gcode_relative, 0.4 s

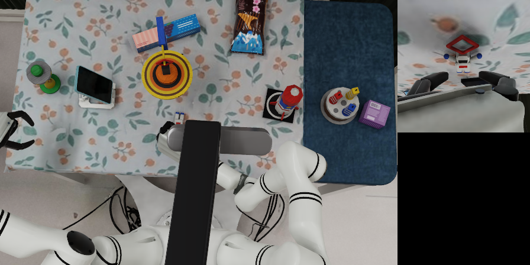R 352 62 43, 70 -5 -71, 9 100 1, 42, tips -4 70 131, -2 134 137, -12 91 82, -30 90 78, -49 95 76. L 293 428 211, 8 -77 -63, 99 13 -3, 36, tips 16 68 134, 18 126 141, 22 87 83, 39 88 76, 57 95 71. Camera 70 -19 1449, 20 1 -98, 5 -100 0

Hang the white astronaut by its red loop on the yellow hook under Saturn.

T1 G91 G1 X-0.9 Y1.2 Z0.1 A0.0 B0.0 C0.0 S42.2
T2 G91 G1 X14.9 Y11.6 Z-17.7 A23.3 B-8.6 C-6.7 S41.9
